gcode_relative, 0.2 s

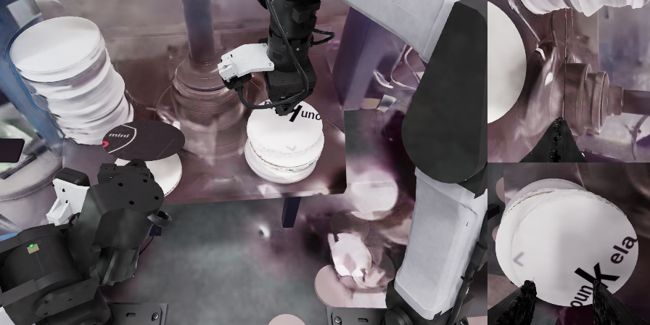R 327 -53 159, 6 1 -100, 98 19 6, 40. L 219 176 122, 94 13 -32, 33 -10 94, 1. Camera -82 -3 552, 58 2 -81, 2 -100 -1

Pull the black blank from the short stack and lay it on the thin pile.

T1 G91 G1 X-0.4 Y0.2 Z-0.1 A0.0 B0.0 C0.0 S40.1
T2 G91 G1 X3.1 Y9.9 Z-4.4 A-2.7 B3.2 C0.7 S0.0
